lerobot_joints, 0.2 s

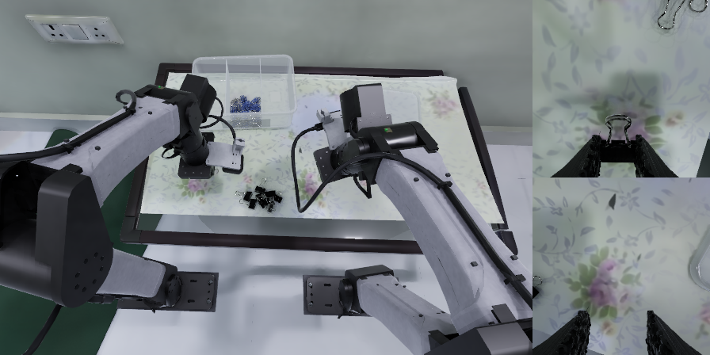R joints 10 71 51 -49 -4 -10, 263 -142 117, 33 13 -94, 34 -94 -1, 37. L joints -13 92 60 -57 2 76, 263 135 66, 0 -4 -100, -100 0 0, 24. Camera 6 -13 662, 38 1 -93, 3 -100 0
{"right_j1.pos": 10.0, "right_j2.pos": 71.3, "right_j3.pos": 50.9, "right_j4.pos": -49.4, "right_j5.pos": -4.0, "right_j6.pos": -9.7, "right_grip.pos": 39, "left_j1.pos": -12.6, "left_j2.pos": 91.9, "left_j3.pos": 59.8, "left_j4.pos": -57.0, "left_j5.pos": 1.8, "left_j6.pos": 76.4, "left_grip.pos": 25}

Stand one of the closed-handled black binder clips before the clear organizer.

{"right_j1.pos": 10.3, "right_j2.pos": 71.5, "right_j3.pos": 50.4, "right_j4.pos": -48.6, "right_j5.pos": -3.2, "right_j6.pos": -9.3, "right_grip.pos": 38, "left_j1.pos": -6.8, "left_j2.pos": 93.7, "left_j3.pos": 58.9, "left_j4.pos": -51.8, "left_j5.pos": 10.4, "left_j6.pos": 71.3, "left_grip.pos": 18}
